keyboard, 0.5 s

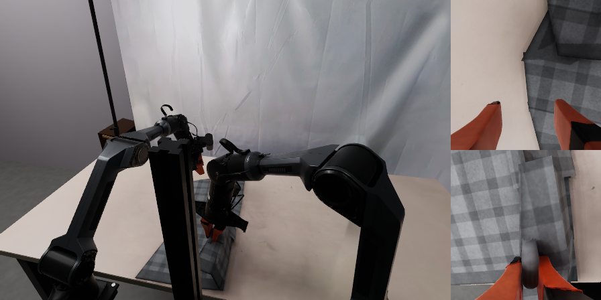R -33 513 460, -15 99 4, 93 16 -34, 12. L -100 549 835, 32 93 15, 13 12 -99, 46. Camera 620, 0 49 87, 100 0 0

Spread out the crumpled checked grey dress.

R> d114 f31 s26 i5 q6 j18 x12
